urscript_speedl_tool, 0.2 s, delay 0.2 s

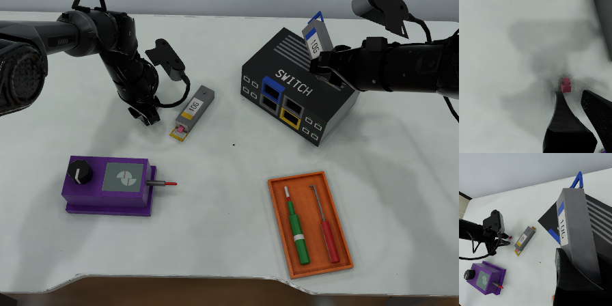R 150 512 428, -53 65 55, 83 52 19, 24. L -154 689 462, 7 100 1, 53 -3 -85, 26. Camera 707, 1 88 48, 100 -1 0

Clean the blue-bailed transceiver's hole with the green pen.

speedl(in_tool([0.000, 0.000, 0.000, 0.00, 0.00, 0.00]), a=5) # right
rq_move(255) # right
speedl(in_tool([0.066, 0.121, -0.038, 0.02, -0.05, -0.43]), a=5) # left
rq_move(173) # left
